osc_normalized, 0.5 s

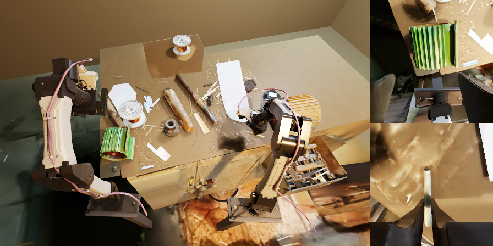R 378 -368 172, 6 26 -96, 93 -36 -4, 9. L 275 358 455, 45 0 -89, 1 -100 1, 87. Camera -149 -11 1064, 54 2 -84, 4 -100 0

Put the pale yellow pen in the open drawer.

[0.009, -0.004, 0.260, -0.008, -0.017, -0.001, 1.00, 0.000, 0.000, 0.000, 0.000, 0.000, 0.000, -1.00]
